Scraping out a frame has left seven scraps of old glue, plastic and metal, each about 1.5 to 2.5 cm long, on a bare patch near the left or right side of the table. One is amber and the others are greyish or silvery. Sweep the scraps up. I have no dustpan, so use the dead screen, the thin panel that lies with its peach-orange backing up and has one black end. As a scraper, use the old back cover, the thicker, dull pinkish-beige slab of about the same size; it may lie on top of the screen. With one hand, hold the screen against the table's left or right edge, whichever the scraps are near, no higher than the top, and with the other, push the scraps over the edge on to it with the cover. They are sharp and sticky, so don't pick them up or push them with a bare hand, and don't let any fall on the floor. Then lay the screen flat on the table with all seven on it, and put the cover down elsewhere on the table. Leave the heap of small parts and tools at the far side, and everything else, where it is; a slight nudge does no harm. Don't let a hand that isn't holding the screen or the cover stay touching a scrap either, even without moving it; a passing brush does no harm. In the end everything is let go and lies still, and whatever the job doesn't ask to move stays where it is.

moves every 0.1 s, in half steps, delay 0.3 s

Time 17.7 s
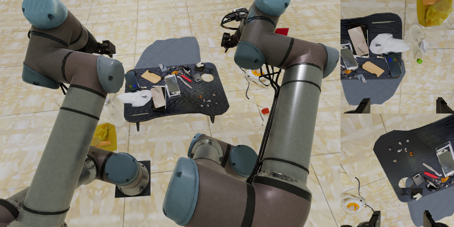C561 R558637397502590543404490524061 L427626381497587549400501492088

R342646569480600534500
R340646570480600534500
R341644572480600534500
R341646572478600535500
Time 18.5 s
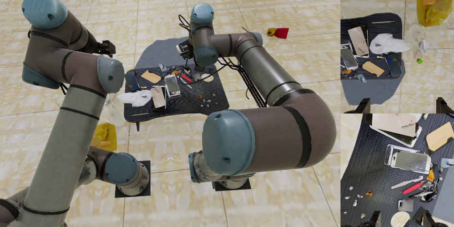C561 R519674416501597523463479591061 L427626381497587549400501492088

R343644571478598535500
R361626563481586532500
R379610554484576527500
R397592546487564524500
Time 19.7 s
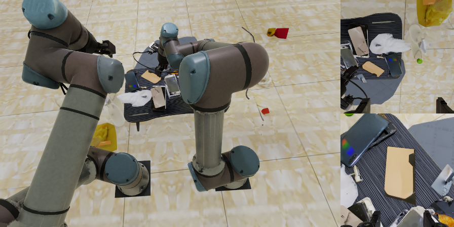C561 R479710434484598510552500586061 L427626381497587549400501492088

hold
hold
hold
hold
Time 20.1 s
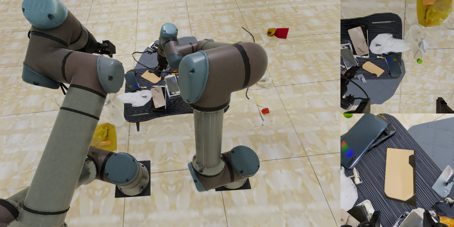C561 R478711434483598510552500585061 L427626381497587549400501492088

hold
R495510504500500500526
R488522508500500500526
R469552519500502500526
R451580530500502500526
R444600534500502500514
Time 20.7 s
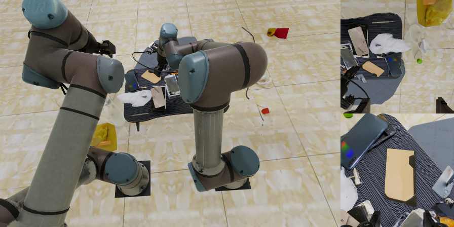C561 R478711435483598510552500585061 L427626381497587549400501492088

R441610537
R455604528
R469594519
R482574510
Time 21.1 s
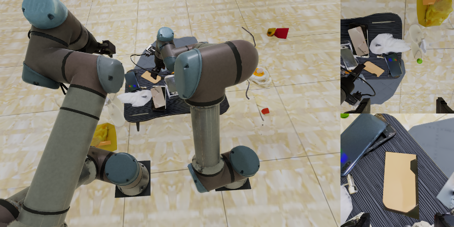C561 R473719438483598510552500585087 L427626381497587549400501492088

R491556505
R497536503
R499522503
R500512500
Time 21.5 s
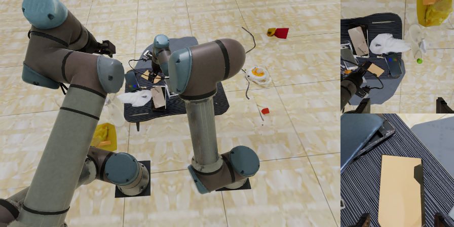C561 R469730440483598510553500585087 L427626381497587549400501492088

R502506499
hold
hold
hold
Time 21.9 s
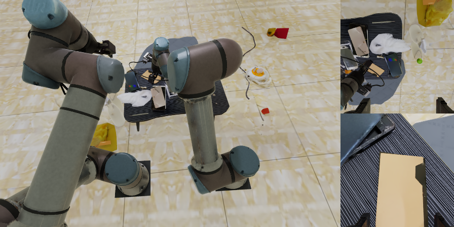C561 R468734441483598510553500585087 L427626381497587549400501492088

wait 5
R499496503
R499496503500500500474
R499496503500500500474
R499496503500500500474
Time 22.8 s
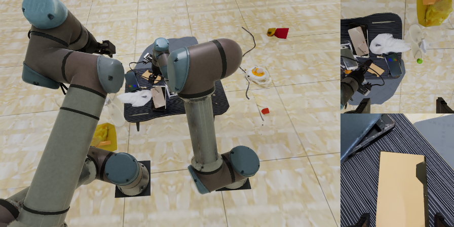C561 R468734440483598510553500585087 L427626381497587549400501492088

R499496503
R500498500500500500486
R500500500500500500491
R499488498500500500491
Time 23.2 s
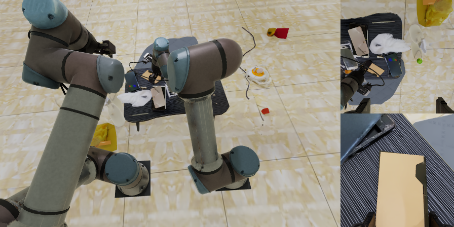C561 R468734441483598510553500585073 L427626381497587549400501492088

R499476498500500500491
R500440500
R500408500
R514394497
R528390495500498500490
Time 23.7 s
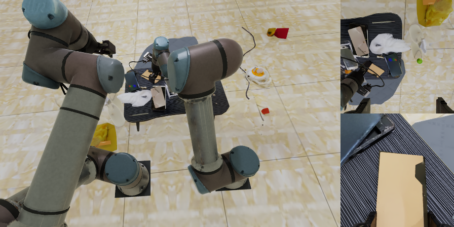C561 R468732441483598510553500585071 L427626381497587549400501492088

R566414488500490500490
R600440482500484500490
R640470475500476500490
R667490470500470500490
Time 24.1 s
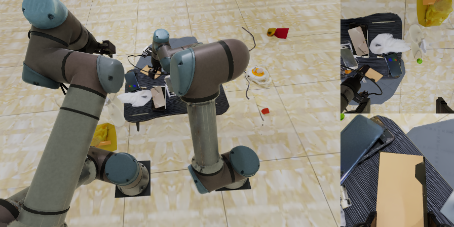C561 R470721441483598510553500585071 L427626381497587549400501492088

R687502467500466500490 L509514507496500499493
R699510463500462500490 L515528514489498499493
R707512462501462502490 L524544521484498497493
R711514461501460502490 L531556528480496498490
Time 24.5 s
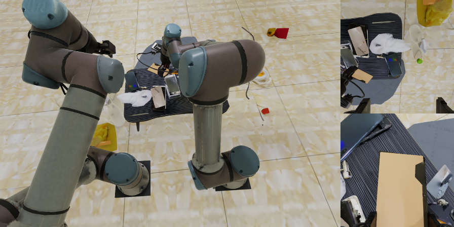C561 R482715439483598509546500589071 L427626381497587549400501492088

R713516460499460503490 L543578540473494496500
R715516460498460501490 L554598551465492495500
R715516460498460501490 L565618560458492493500
R714516458500460500490 L574632568453490493500
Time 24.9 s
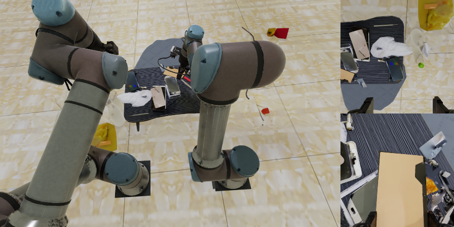C561 R509716435481598506530500595071 L429630383497590544400501491081

R712514459500460500490 L579640570449490494500
R712514459500460500490 L582646573449490494500
R712514459500460500490 L582648573447490493500
R715516460500462500490 L583648575447490493500
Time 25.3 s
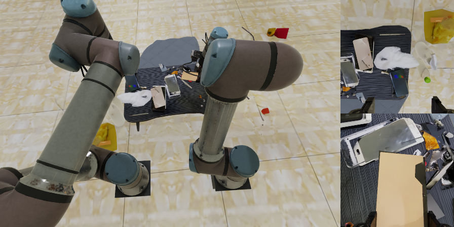C561 R535718431480598503514500599071 L437644390498596528401502488078

R715516460498462501490 L583650575447490493500
R715516460498462501490 L583650575447490493500
R705514461498462501490 L583650575447490493500
R695516464498464501490 L583650575447490493500
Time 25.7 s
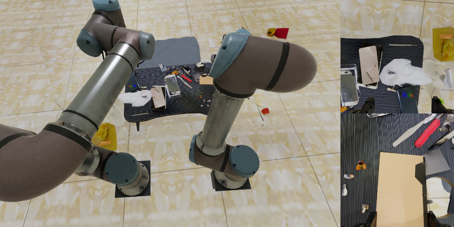C561 R561719426480598500497500600071 L447661399500600507401501483078

R663528469501470502490 L582646573447490493500
R635542475501476502490 L580644574449490494500
R591566481501484502490 L570622562456492494500
R559588486500490500490 L558604552463492496500
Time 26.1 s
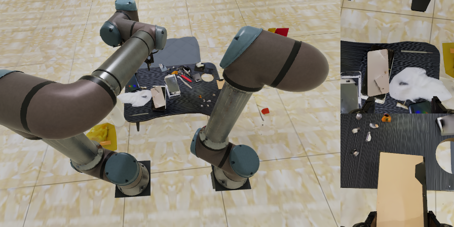C561 R586720422480598496482500598071 L457679408503599484402500479078

R533588493 L549586542469494496500
R514582493 L542572536473494496500
R506560494 L530552526482496498500
R502540495 L519534519489498498500
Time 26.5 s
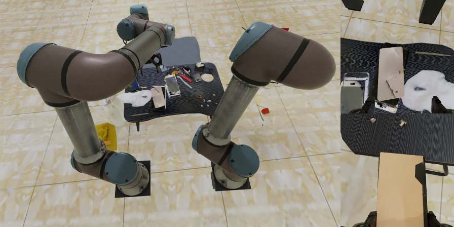C561 R599727420480598495474499597071 L465694416507594466403498476078

R501524496 L510520511494498500500
R499514496 L505510507
R499510496 L503504503
R499508496
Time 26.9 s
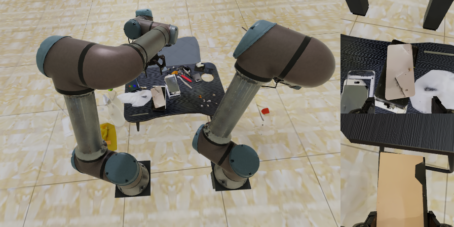C561 R601734420481598495473499596071 L469701419508590458403497474078

R499506496
R499504498
hold
hold
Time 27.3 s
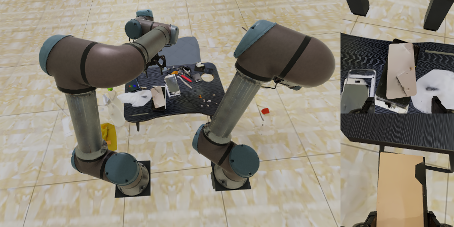C561 R601735419481598495473499596071 L470702420508590457404496474078

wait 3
L501508489
L504516480
L508542451
L514560425
L517576414
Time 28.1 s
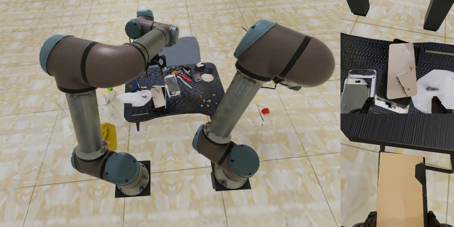C561 R600736419480598495473500596071 L470702419508590457404496474078

L517584409
L514582430
L509578452
L505564473
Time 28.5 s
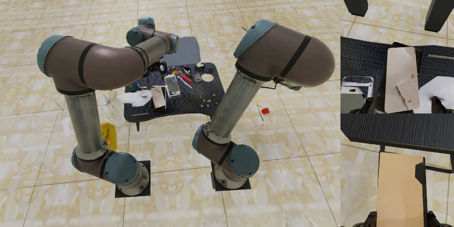C561 R600736419480598495473500596071 L471709412508590457404496474078

L501550485
L501536491
L501522496
L499512498
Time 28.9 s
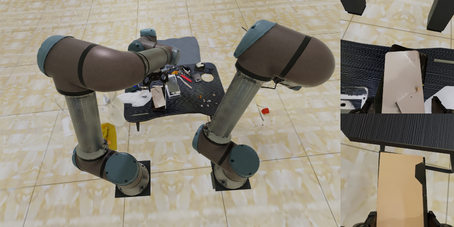C561 R601736419480598495473500596071 L473718406508590457404497474078

L499508498
L499504498
hold
hold
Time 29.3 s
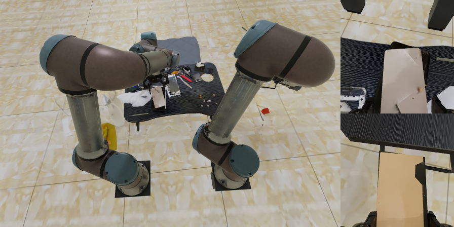C561 R601735419481598495473500596071 L473721405508590457404497474078

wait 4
L500500500499500498475
L500500500499500498475
L500500500499500498475
hold
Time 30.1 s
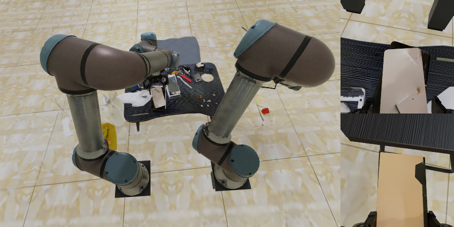C561 R601735419481598495473500596071 L473721405508590457404496474078

L498500501500500500487
L498500501500500500490
L498488501500500500490
L500474500500500500490
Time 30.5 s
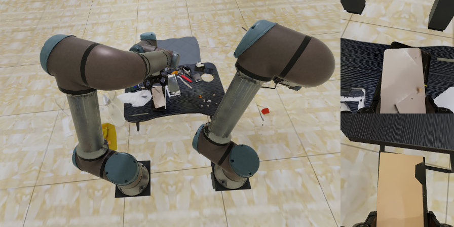C561 R601735419481598495473500596071 L473721405509590457404497474063

L505448502
L512424504
L518430504500490500490
L523444505500478500490
L527462504502466499490
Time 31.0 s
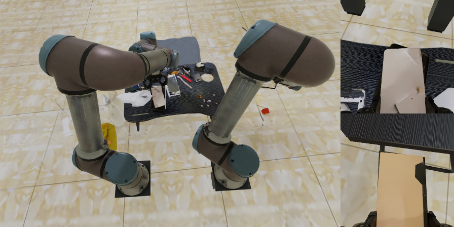C561 R601735419481598495473500596071 L473719404509590456404497474063

L529476505502458499490
L534486507502444499490
L540494505502434499490
L548498509501418497490
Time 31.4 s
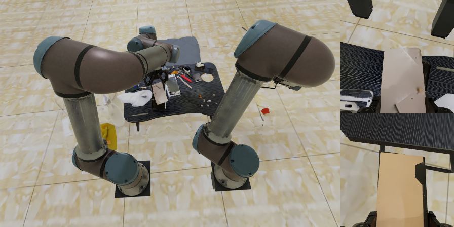C561 R601735419481598495473500596071 L475712405512589457406497467063

L554500509501408497490
L558502509501400497490
L561502511501394497490
L563502510501392496490
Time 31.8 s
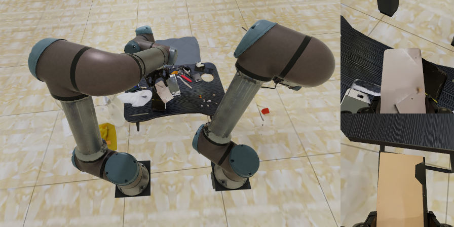C561 R601735419481598495473500596071 L480712406523590463418497443063

L563502510501392496490
L558500509501402496490
L553500507499410496490
L542498507499428496490
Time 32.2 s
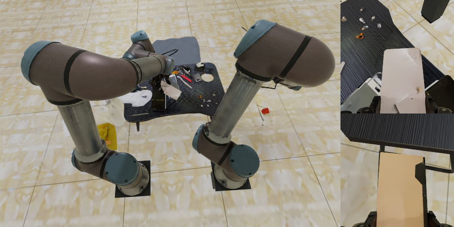C561 R601735419481598495473500596071 L487712407537590477450498413063

L535498505499442498490
L524498502501460497490
L515498501502476499490
L508498499502486499490
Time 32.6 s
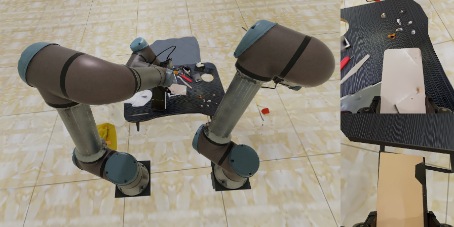C561 R601735419481598495473500596071 L493713409544589492486499401063

L504498501500494500490
hold
hold
hold
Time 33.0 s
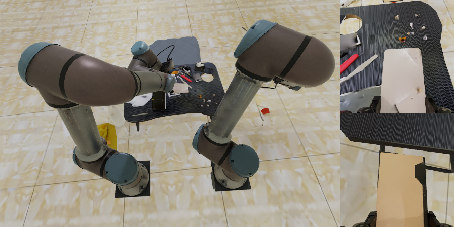C561 R601735419481598495473500596071 L495713409545589498498499400063

hold
R491500499 L509508501499500504490
R482500498499500503490 L515518501499500509490
R478500499 L535544503496498518490
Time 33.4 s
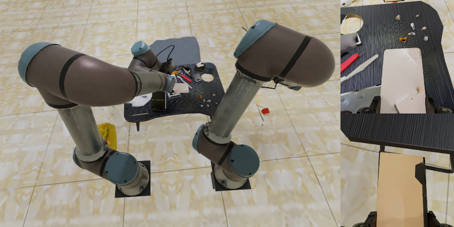C561 R601735419481598495473500596071 L495713409545589499500499400063

R478498499 L552570503493498528490
R483498500 L559578505493498530490
R485498499 L559580505493498530490
R489498499 L553568505495498523490
R494498500 L546558503496500514490
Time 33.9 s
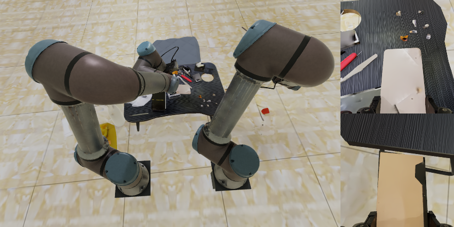C561 R598736419480598494473500596071 L499717409539592498500497400063

R496498501 L546542503498500507490
L546530505
L557520506
L568514508
